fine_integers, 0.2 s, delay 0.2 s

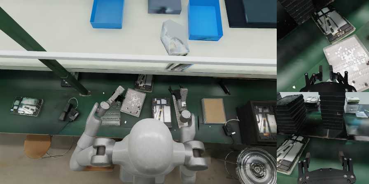R 459 -217 198, 95 15 -29, 16 -99 1, 71. L 391 199 176, 63 -33 -71, -58 -80 -14, 16. Camera 61 46 1282, 30 2 -95, 4 -100 -1
45900,-21720,19788,-24503,-2025,-18175,7060,39092,19925,17630,26421,-9473,11531,1623

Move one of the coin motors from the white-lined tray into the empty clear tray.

45900,-21720,19788,-24503,-2025,-18175,7060,36148,19421,16231,26511,-12436,8096,1556
